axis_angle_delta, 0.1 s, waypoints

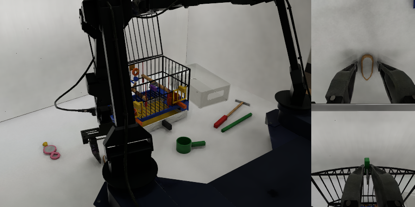R 567 -11 370, 94 2 -33, 2 -100 1, 12. L 258 234 14, -3 1 -100, -25 -97 0, 46. Camera -485 553 668, 72 -48 -50, -56 -83 0

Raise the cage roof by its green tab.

right position: 1.6 0.0 -0.5; rotation: -0.20 -0.90 -0.39 0.7; gripper: 0.0
left position: 0.1 0.0 0.0; rotation: -0.12 -0.09 -0.99 0.6; gripper: 4.6
